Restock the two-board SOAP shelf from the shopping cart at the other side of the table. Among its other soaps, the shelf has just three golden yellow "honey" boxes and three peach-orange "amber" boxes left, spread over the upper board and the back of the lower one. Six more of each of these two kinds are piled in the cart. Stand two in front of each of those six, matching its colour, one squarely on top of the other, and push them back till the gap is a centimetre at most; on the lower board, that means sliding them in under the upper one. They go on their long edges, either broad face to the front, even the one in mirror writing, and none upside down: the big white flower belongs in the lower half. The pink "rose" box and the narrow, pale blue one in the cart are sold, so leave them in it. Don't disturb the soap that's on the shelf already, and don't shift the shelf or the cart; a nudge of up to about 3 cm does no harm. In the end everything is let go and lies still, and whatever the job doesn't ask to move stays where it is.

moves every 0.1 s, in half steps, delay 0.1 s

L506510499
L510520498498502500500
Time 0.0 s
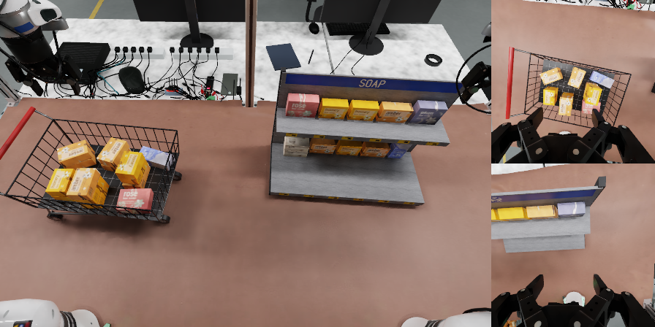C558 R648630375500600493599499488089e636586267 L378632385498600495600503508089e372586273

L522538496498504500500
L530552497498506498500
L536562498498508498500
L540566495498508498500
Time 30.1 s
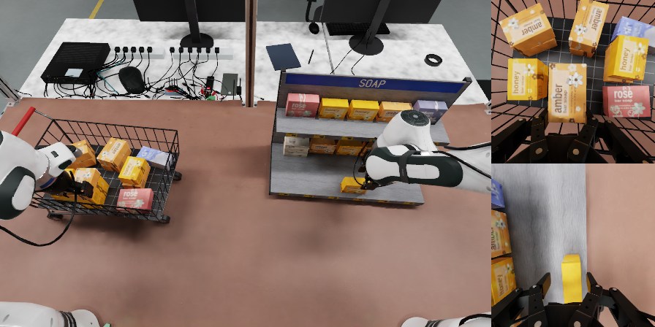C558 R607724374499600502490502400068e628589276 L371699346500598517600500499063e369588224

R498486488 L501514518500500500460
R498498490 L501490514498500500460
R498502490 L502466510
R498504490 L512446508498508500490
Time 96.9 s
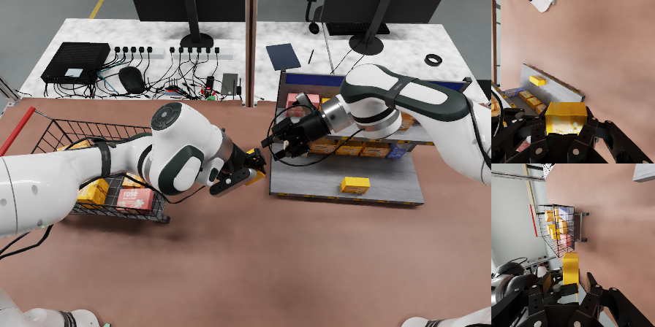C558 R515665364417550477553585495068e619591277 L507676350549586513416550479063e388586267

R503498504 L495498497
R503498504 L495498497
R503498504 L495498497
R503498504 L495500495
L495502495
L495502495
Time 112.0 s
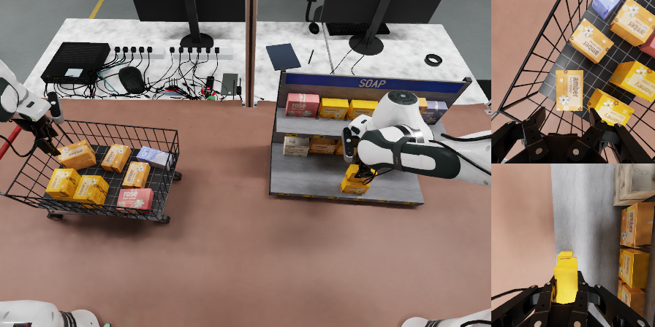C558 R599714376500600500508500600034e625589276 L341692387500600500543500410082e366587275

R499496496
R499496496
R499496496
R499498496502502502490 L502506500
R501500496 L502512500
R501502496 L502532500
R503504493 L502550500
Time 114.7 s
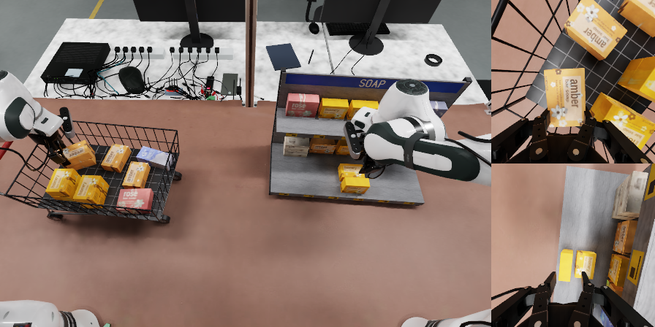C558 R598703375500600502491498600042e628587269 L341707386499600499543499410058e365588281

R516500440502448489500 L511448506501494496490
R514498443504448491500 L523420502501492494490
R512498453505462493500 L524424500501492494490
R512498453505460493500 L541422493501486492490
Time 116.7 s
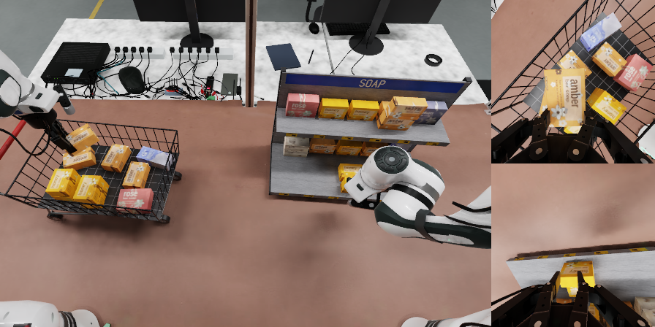C558 R602718360521594527403516520034e630585259 L358684382511599498557492418058e368585268

R499564492503482491500 L514486501501494496490
R499556492503488493500 L514486501501494496490
R499552494505492493500 L512488500499494496490
R499542494503496495500 L508492499
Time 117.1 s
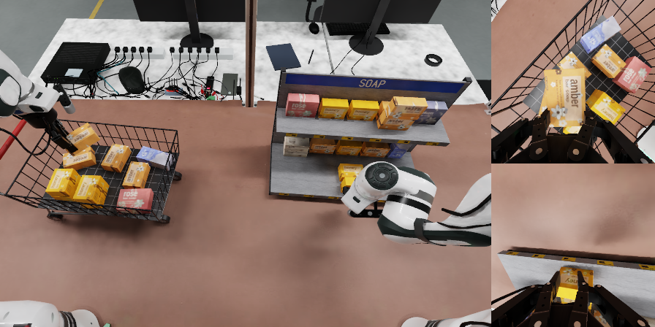C558 R603726360523592532403522509034e628586265 L360683383512599499558492419058e368585268

R499540494 L502496500
R497534496504498499500
R498532498
R498532498
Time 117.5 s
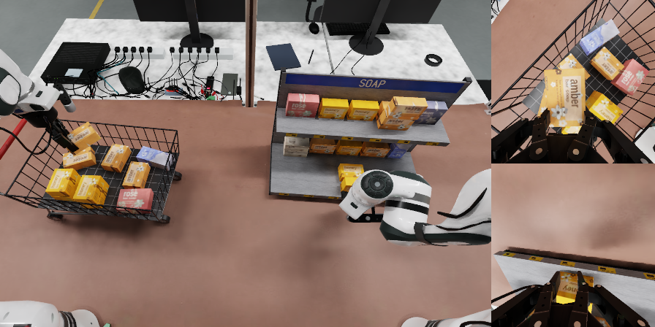C558 R603730360525591534403524507034e626587268 L361682383513599499559492419058e368585267

R498530498502502500500
R498530500
R498530500504502499500
R498526498
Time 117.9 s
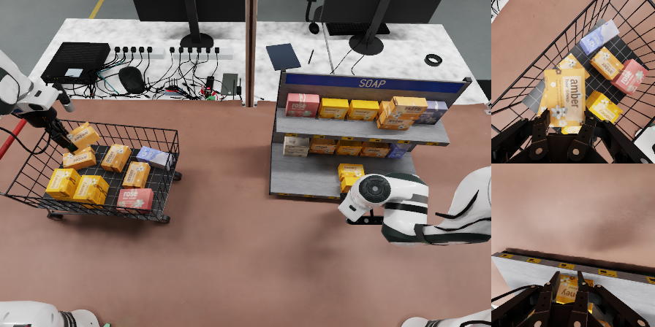C558 R603733360525590535403524508034e625588271 L360682382513599499559491420058e368585267

R498522498
R497518496
R496514499
R495512497
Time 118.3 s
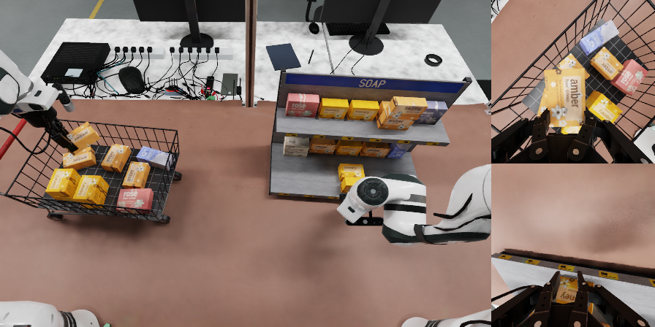C558 R603734360526590535403525508034e625588272 L360682382513599499559491420058e368585267

R497512496
R497512496
R497512496
R497512496
R497512496
R497512496
R497512496
R497510496
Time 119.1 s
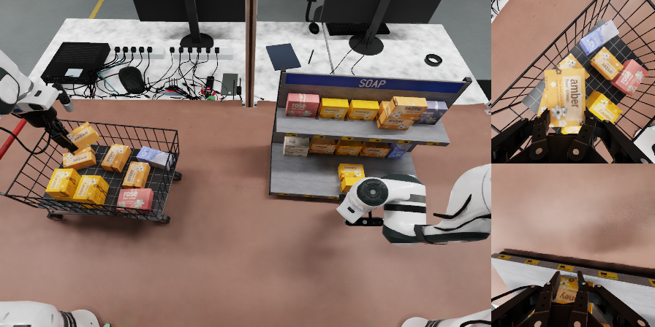C558 R603735360526590536403524508034e625588273 L360682382513599499559491420058e368585267

R500506498
hold
hold
hold
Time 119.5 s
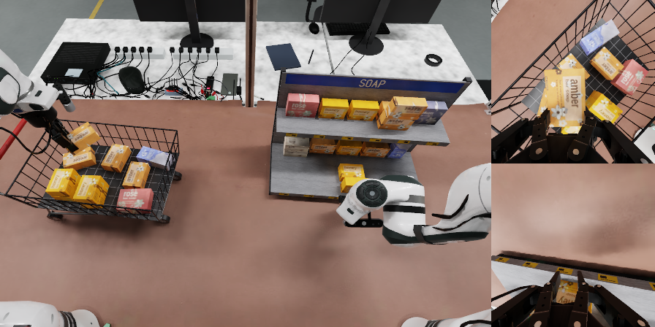C558 R603736359526590535403524508034e624589273 L360682382513599499559491420058e368585267

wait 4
R500500512 L511496496
R500500522 L525494491500496498490
R498502535 L547490488499492494490
R497504541 L564486482499490492490
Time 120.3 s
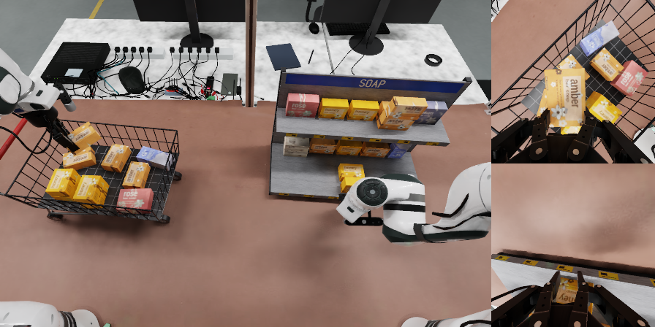C558 R603735361526590536403524509034e624589274 L362682383514599498560490421058e368585268

R500508543 L575482476499488492490
R500510543 L580478471499488492490
R503510548498496498500 L581474465501488492490
R504510554500496498500 L580474461501488492490
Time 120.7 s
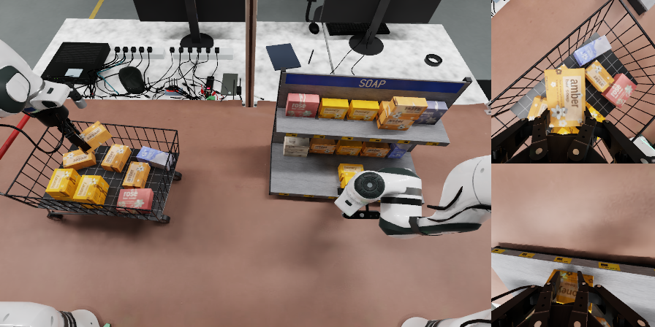C558 R603735367526589537403524510034e623590277 L372681382519598497564486425058e369584267

R505508562502496500500 L578478457500486490490
R506508568504496499500 L577482454498486490490
R507508574504496499500 L577486452498486490490
R508506576504496499500 L577490452499486492490
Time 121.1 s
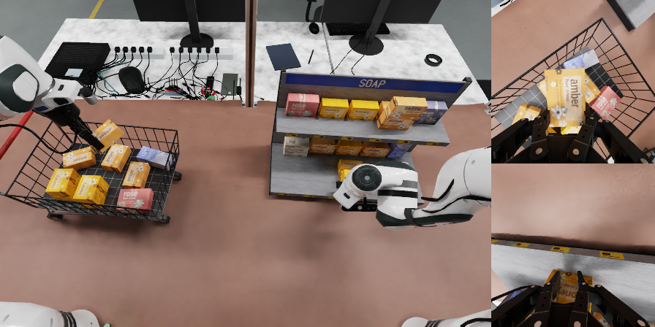C558 R603736375526588539403524509034e622592282 L384678380524597497568481430058e370584265

R507506582506496499500 L583492451499486492490
R507506586506494499500 L589492451498484490490
R506506590506494499500 L593492451498484490490
R505506572506496499500 L570494459501488494490
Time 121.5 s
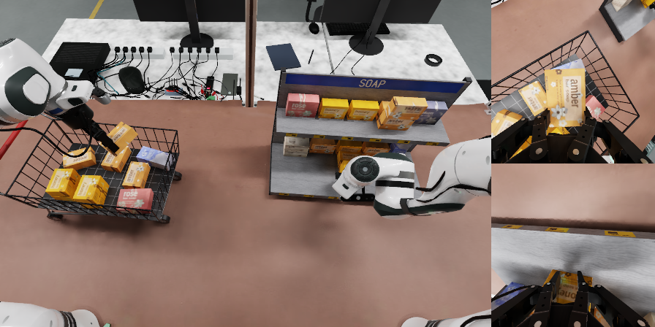C558 R604736385526587542403524509034e621595287 L398677376530595496572474435058e371584262

R504504568504496499500 L568496459501486494490
R505500582506496499500 L570498461501484492490
R506500599508496499500 L580498461503482491490
R506500601508496499500 L563500466503486493490
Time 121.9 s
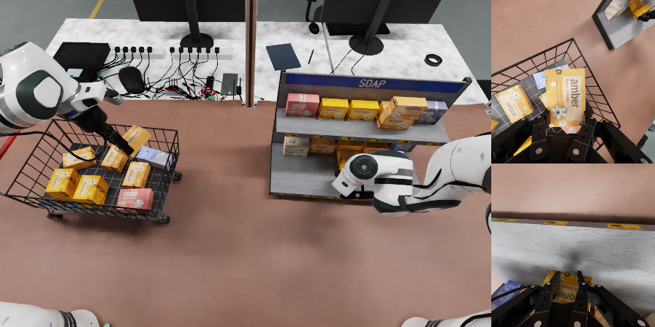C558 R604737387526587543403524509034e620597290 L410676373536593494574468441058e372584260

R508500610508496499500 L565500466503486493490
R507500619508496501500 L569498463503484493490
R508498625508496501500 L579498463503482491490
R509498618508496501500 L563500466503484493490
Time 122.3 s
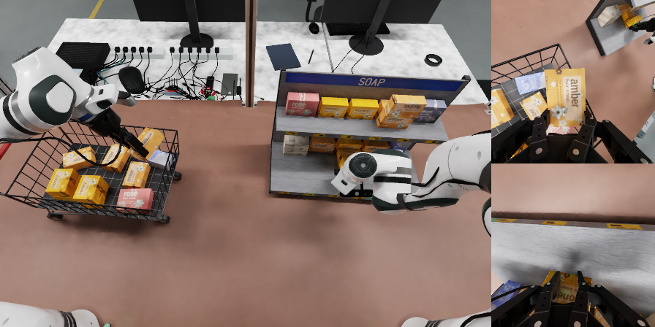C558 R604738389526587543403525509034e620597291 L422676370541591494576462447058e373583259

R500500500500500500500 L500500500500500500490
R500500500 L500500500500500500490
R500500488 L491500504
R500500488 L496502501
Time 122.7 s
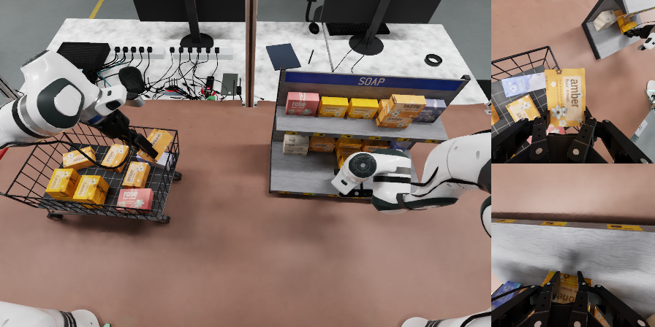C558 R604738390526587543403524509034e620598291 L428675369543590494577460450058e373583259

R500500488 L498504498
R500500488 L498504498
R500500488 L498504498
R498490478500500500465 L498504498
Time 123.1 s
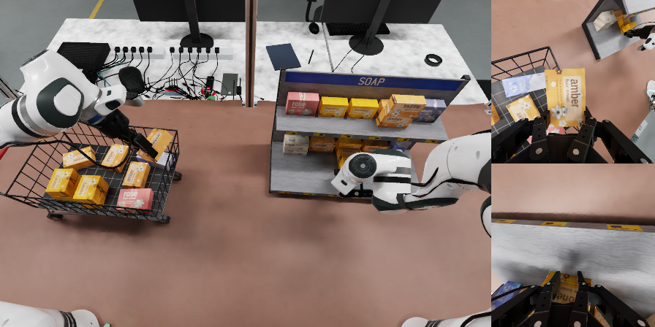C558 R604738390526586543403524509034e620598291 L428675369543590494577460450058e373583259

R498482468500500500465 L498504498
R498462456502502500467 L498504500
R500442453506504501484 L498502500
R500416457514512501500 L496502501
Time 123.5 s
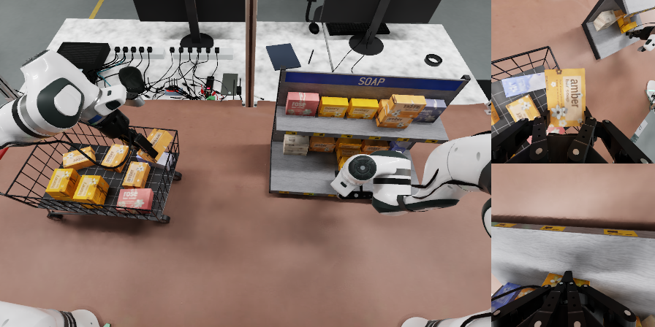C558 R603738388525587543403524509000e620597289 L428675369543590494577460450058e373583259

R503396461523516502500 L496502501
R505388471527520501500 L496502501
R506390477527522501500 L496502501
R508408490522518500500 L496502501
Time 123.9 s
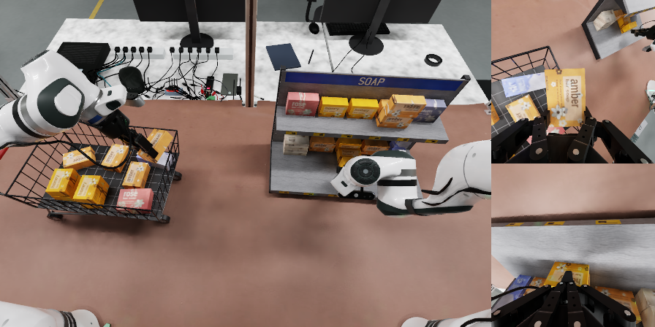C558 R602727387526582550404520518000e622592282 L428675369543590494577460450058e373583259

R508428501518514499500
R510452512512510498500
R512468520508508499500
R509476529506506497500
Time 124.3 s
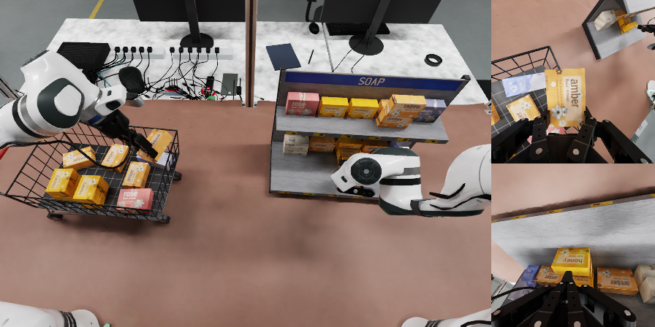C558 R602718389529578555405517526000e623590277 L427675369543590494577460450058e373583259

R509482537504504497500
R509492541
R510500545
R510506545
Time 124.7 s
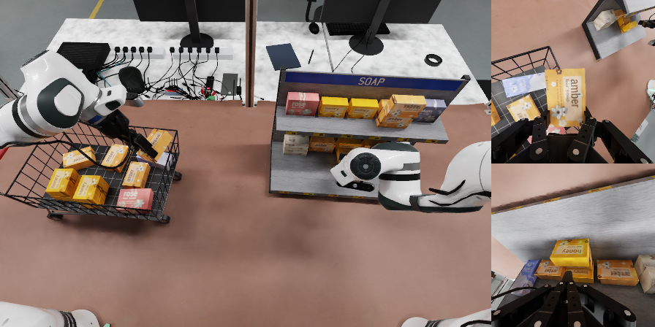C558 R602715393530577557405516528000e623590278 L427675369543590494576460449058e373583259

R510510545
R509514541
R510518535
R509522529
